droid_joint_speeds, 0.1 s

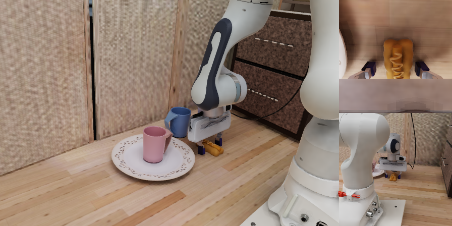R joints -3 23 -4 -151 2 163 33, 362 -56 15, -20 -1 -98, 5 -100 0, 79. Camera -153 626 505, 68 -62 -41, -64 -76 9

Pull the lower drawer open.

[0.42, -0.57, -0.55, -0.07, -0.54, -0.44, 0.43, 0.51]
